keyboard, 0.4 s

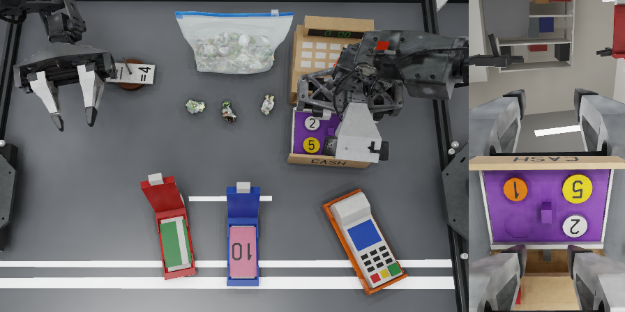R 164 726 282, 0 100 2, -100 -1 7, 32. L -259 695 262, 19 16 -97, 98 1 19, 39. Camera 826, -1 96 28, 100 1 0

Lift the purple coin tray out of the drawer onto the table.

R> a2 f12 s5 z2
